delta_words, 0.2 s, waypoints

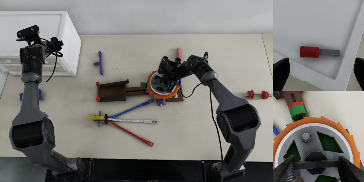R 93 859 402, -45 88 16, 32 0 95, 55. L -413 714 492, -26 72 65, 93 0 38, 83. Camera 989, -4 93 37, 100 4 0

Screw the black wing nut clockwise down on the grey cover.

R near 1 cw 12 close 4 L right 0 tipaway 0 open 1
